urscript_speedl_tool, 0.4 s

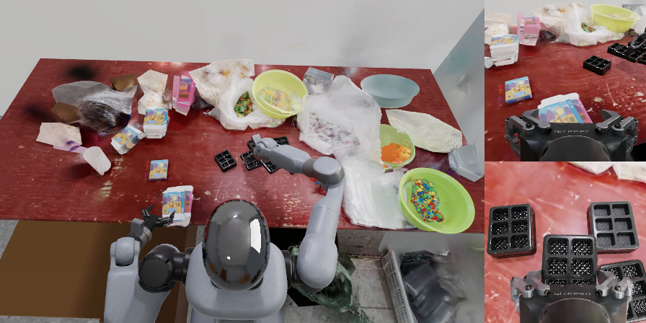R 71 1292 800, -17 92 34, 90 1 43, 92. L -341 1158 462, 22 56 80, 96 3 -28, 102. Camera 1359, 1 85 52, 100 -1 0

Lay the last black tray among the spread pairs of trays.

speedl(in_tool([0.026, -0.033, 0.061, -0.06, 0.01, 0.10]), a=5) # right
rq_move(53) # right
speedl(in_tool([0.000, 0.000, 0.000, 0.00, 0.00, 0.00]), a=5) # left
rq_move(0) # left
